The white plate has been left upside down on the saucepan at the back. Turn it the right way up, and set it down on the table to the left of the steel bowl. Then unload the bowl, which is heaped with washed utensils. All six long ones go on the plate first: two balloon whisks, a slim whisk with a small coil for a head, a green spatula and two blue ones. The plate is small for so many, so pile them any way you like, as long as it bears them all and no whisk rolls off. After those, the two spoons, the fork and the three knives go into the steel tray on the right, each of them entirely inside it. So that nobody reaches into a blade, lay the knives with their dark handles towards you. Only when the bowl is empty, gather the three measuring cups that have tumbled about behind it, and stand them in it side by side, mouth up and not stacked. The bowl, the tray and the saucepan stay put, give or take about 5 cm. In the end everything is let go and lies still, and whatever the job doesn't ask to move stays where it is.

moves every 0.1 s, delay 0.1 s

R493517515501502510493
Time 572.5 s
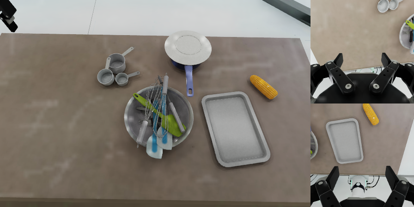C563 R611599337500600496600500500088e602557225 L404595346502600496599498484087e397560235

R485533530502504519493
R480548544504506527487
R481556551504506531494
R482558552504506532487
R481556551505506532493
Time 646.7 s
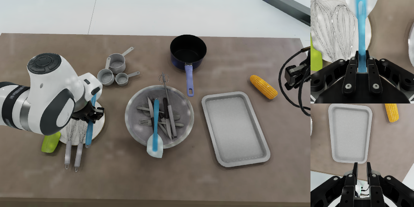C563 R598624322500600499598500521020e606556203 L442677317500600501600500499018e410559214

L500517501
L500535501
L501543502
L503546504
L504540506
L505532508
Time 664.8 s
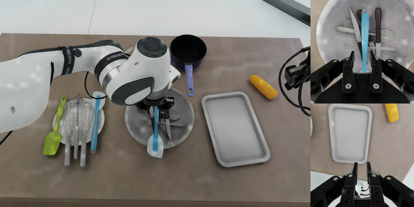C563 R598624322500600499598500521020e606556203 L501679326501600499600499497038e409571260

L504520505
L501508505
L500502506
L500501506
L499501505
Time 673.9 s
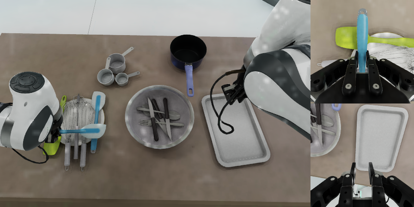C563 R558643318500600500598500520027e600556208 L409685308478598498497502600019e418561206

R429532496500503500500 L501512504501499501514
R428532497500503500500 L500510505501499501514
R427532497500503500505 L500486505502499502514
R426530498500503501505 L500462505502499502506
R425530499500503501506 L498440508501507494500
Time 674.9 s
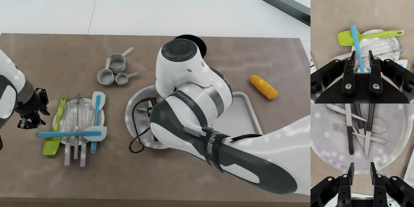C563 R508668312499600498599502516034e585560230 L405657314496600501526501597033e413562197

R477543509502501498500 L503459506498545495500
R484543509503501498500 L503460506498547498500
R487543508503501498500 L498460506498547500500
R488544506503500499500 L494461507498548501500
R490532505503500499500 L491461508498548502500
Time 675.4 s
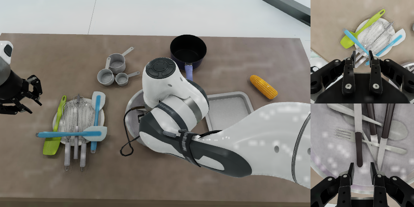C563 R502687314498600497599502515034e579565239 L406639316502600502580498560033e407561196

R493519504503500498500 L490462509498548502500
R496506503503500498500 L489463511498548502500
R496499504504500498500 L489464512497548502500
R496497504504500499500 L491477511497533502500
R496497504504500499500 L492490509497519503500
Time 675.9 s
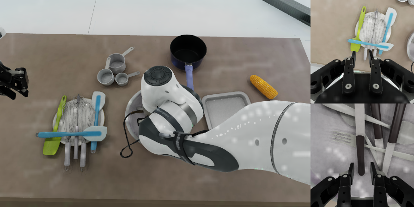C563 R502691314499600497599501515034e577567242 L405624318503600502599497511033e403560196

R497497503503500499500 L493501507497508503500
R498497502 L494505505497504503500
R499498502 L494505503497502503500
L493504503497502503500
L495503503498501502500
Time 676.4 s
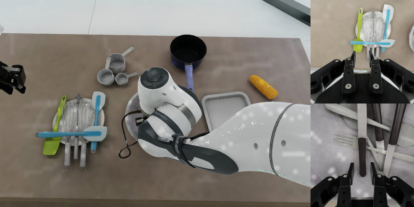C563 R501690314500600500599500515034e576567242 L404624319501600501600499504033e401560199

L497502503
L498501502
hold
hold
hold
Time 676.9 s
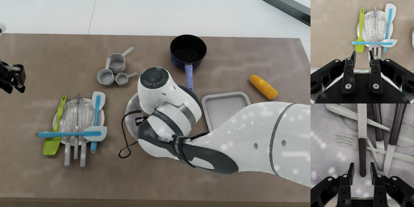C563 R501690314500600500599500515034e576567242 L403625320500600500600500503033e400559201

hold
hold
hold
hold
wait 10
L500501498
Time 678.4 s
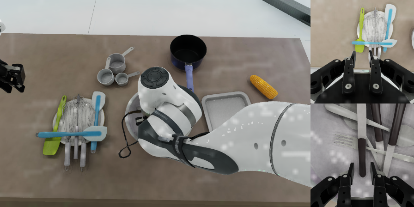C563 R501690315500600500599500515034e576567242 L403624320500600500600500504033e400559200

L500502499
L500502499
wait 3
R499505501
R498511502
R498515502
R497518502
R497518502
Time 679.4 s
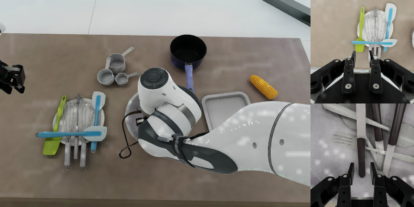C563 R502692314501600499599499515034e576567243 L403625320500600500600500504033e400559200

R496518503
R496517503
R496517503
R496513502
R497510502
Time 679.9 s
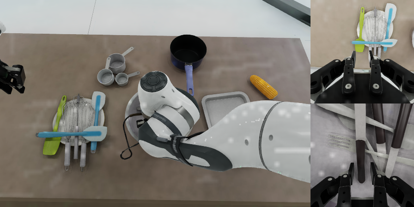C563 R502696314501600499599499515034e575569245 L403625320500600500600500504033e400559200

R497507501
R497505502
R497505502501500501466
R497505501501500501466
R497505501501500501468
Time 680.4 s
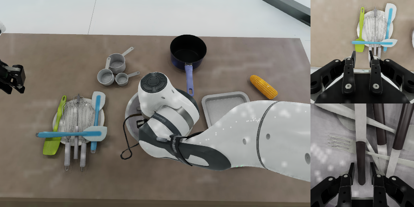C563 R501697315501600499599499516017e574569245 L403625320500600500600500504033e400559200

R498504500501500501483
R498504500501500501483
R499504500500500500483
R500504499
R500504499
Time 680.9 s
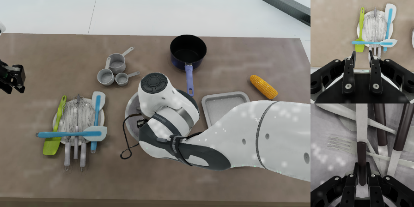C563 R501697315500600500599500515017e575569245 L403625320500600500600500504033e400559200

R500504499
R500504499
R500493499
R500482498498500500490
R500461498493500499490
R500440498487500498490
R501420497486500498490
R502408497486499500490
R517414494490499502490
R532424490492499503490
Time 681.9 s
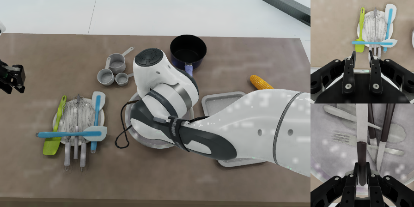C563 R503676317505599490599496514017e578566242 L403625320500600500600500504033e400559200

R553448487494499503490
R568466484495499503490
R578481481495499504490
R582487477495499504490
R581488477496499504490
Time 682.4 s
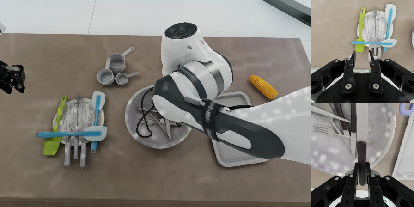C563 R527667317507599486599495514017e586561233 L403625320500600500600500504033e400559200

R578488478498499505490
R575489478499499506490
R574490479499499506490
R574492480499499506490
R574493481500499505490
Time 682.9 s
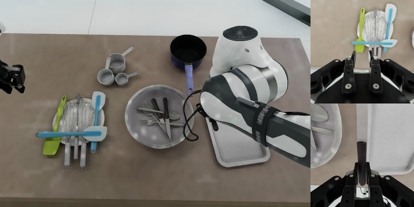C563 R558667313506599484599496513017e595557221 L403625320500600500600500504033e400559200

R574495483500499505490
R575495484501499504490
R574503486501498503490
R573510487501498502490
R561528487501498502490
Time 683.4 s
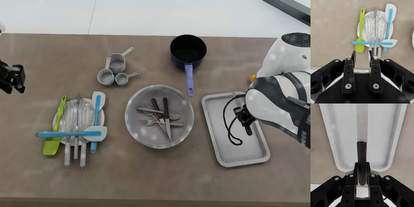C563 R587670310504599484599498511017e601556213 L403625320500600500600500504033e400559200

R550543488501498502490
R529533490500498502490
R514519493500497501490
R504503497499497501490
R501495500500497501490
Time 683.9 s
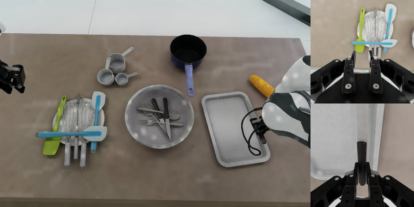C563 R600683307503599484599499511017e602556214 L403625320500600500600500504033e400559200

R500493500500497501490
R500492500
R501492500
R501493500
R500494499
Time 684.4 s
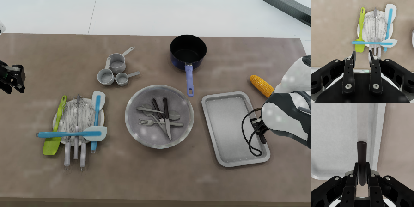C563 R600682307503599485599499514017e602556214 L403625320500600500600500504033e400559200

R500495497
R499496496
R499497497
R499499498
hold
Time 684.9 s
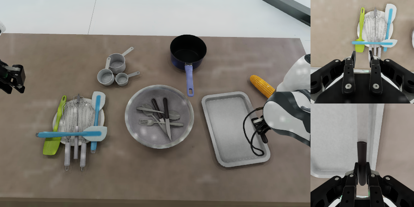C563 R600681307503599485599499514017e602556213 L403625320500600500600500504033e400559200

R499501499
R498502499
R498502500
R498502500
R498502500
R498502500
R498502500
R498502500
R499502500
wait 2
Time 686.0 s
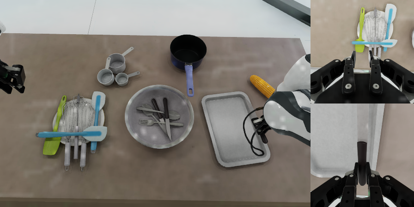C563 R600681306502599484599500513017e602556214 L403625320500600500600500504033e400559200

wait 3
R500516501
R500532501
R500539501
R500540502
R501531503
R501523504
